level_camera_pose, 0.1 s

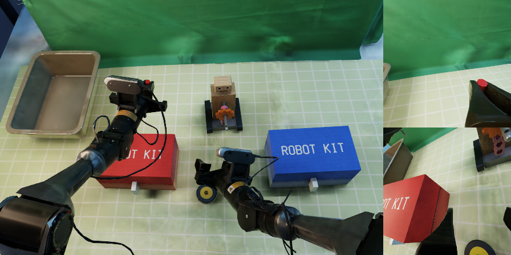R -13 774 325, -40 56 73, 86 50 9, 74. L -172 675 513, 23 30 93, 97 0 -24, 11. Camera 851, -7 87 49, 100 8 0
R497693331460556573586550509074 L457669378523530593597500476011

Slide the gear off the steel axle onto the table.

R500688337470545584592537514079 L457669378523530593597500476000
